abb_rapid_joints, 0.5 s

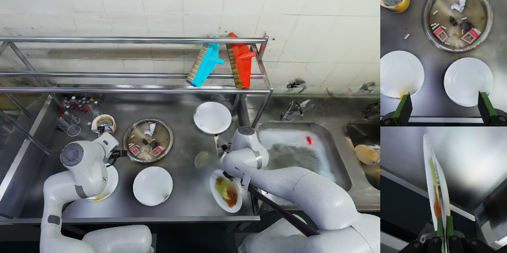R joints 30 -26 -13 -155 0 119 -11, 305 -187 207, -20 4 -98, 50 -85 -14, 5. L joints 6 -62 6 -160 1 125 9, 346 370 395, 46 0 -89, 4 -100 3, 88. Camera -97 35 1250, 57 -1 -82, -1 -100 0
T_ROB_R: MoveAbsJ [30.4,-25.6,-13.2,-154.7,0.2,118.8,-11.3], vmax, fine, tool0;
T_ROB_R: g_MoveTo 5.0;
T_ROB_L: MoveAbsJ [6.4,-62.1,6.3,-160.1,0.6,124.8,8.5], vmax, fine, tool0;
T_ROB_L: g_MoveTo 87.6;

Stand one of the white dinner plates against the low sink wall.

T_ROB_R: MoveAbsJ [21.8,-30.7,-4.1,-155.7,-10.6,111.6,14.7], vmax, fine, tool0;
T_ROB_R: g_MoveTo 0.0;
